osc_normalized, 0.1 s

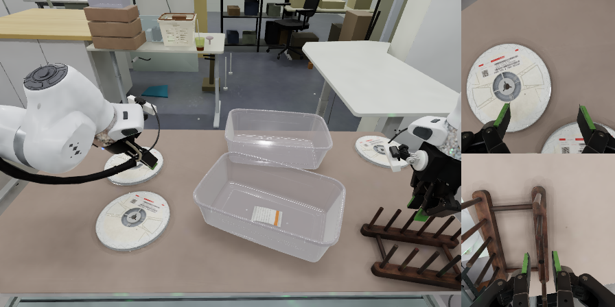R 274 -425 104, -1 -1 -100, 98 -18 -1, 30. L 471 237 82, 45 -16 -88, -52 -85 -11, 87. Camera -83 6 544, 78 -3 -62, -2 -100 2

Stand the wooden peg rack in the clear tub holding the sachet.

[0.000, -0.002, -0.056, 0.000, 0.000, 0.000, 0.31, 0.000, 0.000, 0.000, 0.000, 0.000, 0.000, -1.00]
